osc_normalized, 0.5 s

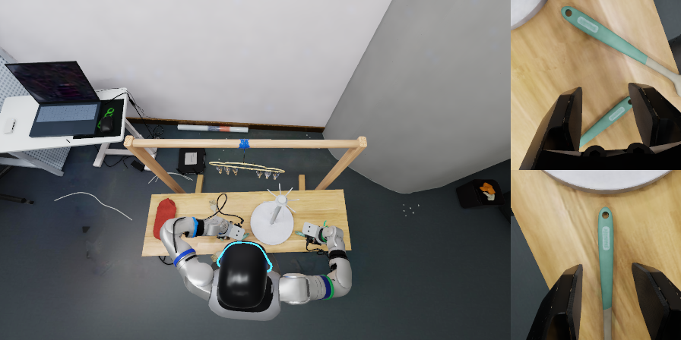R 195 -263 51, 10 39 -92, 96 -29 -2, 39. L 181 92 67, -8 -23 -97, -96 29 1, 38. Camera 62 -15 1161, 37 1 -93, 5 -100 1

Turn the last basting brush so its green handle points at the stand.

[-0.003, -0.008, 0.001, -0.010, 0.001, 0.000, 0.02, 0.037, 0.134, -0.019, -0.048, 0.030, -0.545, 0.03]
